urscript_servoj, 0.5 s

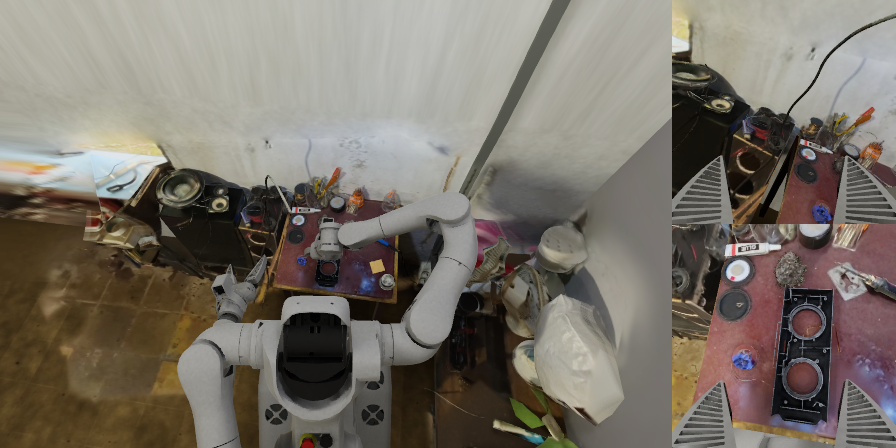R joints 52 -32 -120 -131 158 16 -63, 423 8 144, 31 10 -94, 0 -99 -10, 118. L joints 123 -14 -13 -167 -25 30 -9, 344 258 235, 92 -3 -39, 11 -94 33, 116. Camera -187 -36 1349, 53 0 -85, 0 -100 1
servoj([0.9025, -0.5586, -2.0939, -2.2821, 2.7643, 0.2765, -1.0991]) # right
rq_move(4) # right
servoj([2.1530, -0.2384, -0.2304, -2.9144, -0.4289, 0.5285, -0.1565]) # left
rq_move(8) # left

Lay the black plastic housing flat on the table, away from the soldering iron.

servoj([0.8260, -0.3660, -2.1982, -1.9633, 2.8251, 0.2818, -1.0306]) # right
rq_move(2) # right
servoj([2.1528, -0.2383, -0.2304, -2.9145, -0.4292, 0.5285, -0.1556]) # left
rq_move(3) # left
